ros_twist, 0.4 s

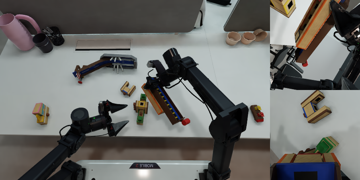R 388 -35 149, 2 62 -79, 44 -71 -54, 67. L 233 79 192, 37 -90 -21, 51 1 86, 85. Camera 2 7 865, 46 4 -89, 1 -100 -4

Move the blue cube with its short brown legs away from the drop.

right_twist: {linear: {x: -0.048, y: 0.034, z: 0.004}, angular: {x: -0.29, y: -0.32, z: 0.55}}
right_gripper: {position: 0.026}
left_twist: {linear: {x: -0.029, y: 0.077, z: -0.053}, angular: {x: -0.17, y: 0.02, z: -0.34}}
left_gripper: {position: 0.085}
